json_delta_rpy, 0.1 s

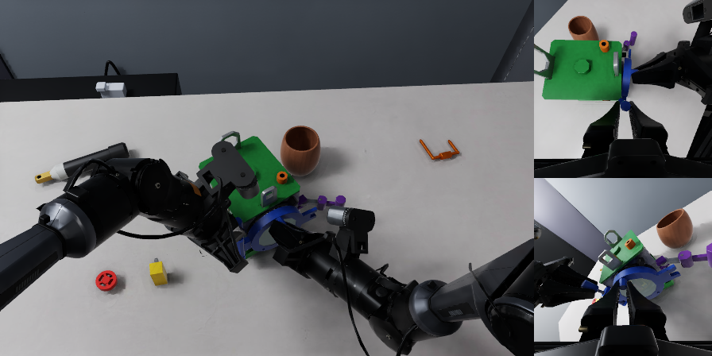R 337 -29 106, 75 61 -23, 31 -64 -70, 12. L 328 43 133, 25 -43 -87, -87 -50 -1, 14. Camera -8 16 719, 59 -4 -81, -6 -100 0

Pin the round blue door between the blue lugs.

{"right": {"rotation": {"roll": -0.2, "pitch": 0.0, "yaw": 0.1}, "grip": 0.00}, "left": {"position": {"x": 0.1, "y": 0.2, "z": -1.9}, "grip": 0.00}}
